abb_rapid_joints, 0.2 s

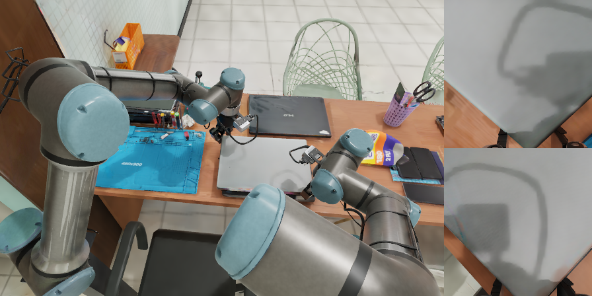R joints 58 -119 156 -129 -81 102, 276 -366 56, 11 11 -99, 73 -69 0, 53. L joints -125 -122 -92 -55 98 -82, 482 -54 60, 9 10 -99, -73 68 0, 43. Camera -219 -116 887, 61 6 -79, 9 -100 0
T_ROB_R: MoveAbsJ [57.8,-119.0,155.8,-128.6,-81.2,101.7], vmax, fine, tool0;
T_ROB_R: g_MoveTo 53.1;
T_ROB_L: MoveAbsJ [-125.0,-122.1,-91.9,-55.0,97.9,-81.7], vmax, fine, tool0;
T_ROB_L: g_MoveTo 43.4;

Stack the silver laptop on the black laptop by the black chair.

T_ROB_R: MoveAbsJ [57.1,-118.6,155.8,-129.1,-80.5,100.9], vmax, fine, tool0;
T_ROB_R: g_MoveTo 35.6;
T_ROB_L: MoveAbsJ [-125.5,-122.5,-91.3,-55.2,97.4,-81.9], vmax, fine, tool0;
T_ROB_L: g_MoveTo 33.6;
